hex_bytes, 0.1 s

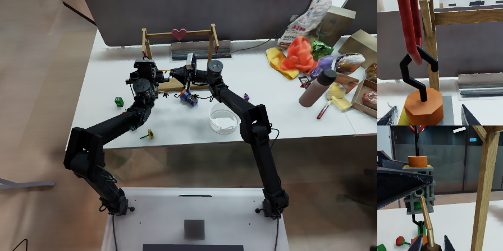R -78 641 621, -99 -8 14, 13 3 99, 17. L -176 599 612, -8 0 100, 100 2 8, 54. Camera 865, -1 87 48, 100 1 0

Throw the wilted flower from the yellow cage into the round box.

800800800800800800FFF8058057F1800800800614
